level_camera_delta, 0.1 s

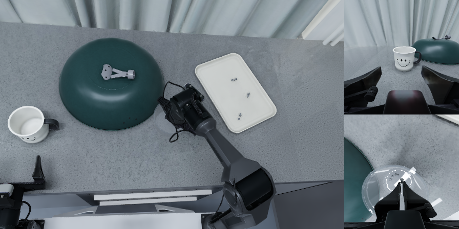R 143 805 336, 5 99 17, 75 8 -65, 4. L -304 778 176, -8 12 99, 100 2 7, 100. Camera 847, 15 90 40, 99 -16 0

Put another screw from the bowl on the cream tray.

R488454494514500507496 L500500500
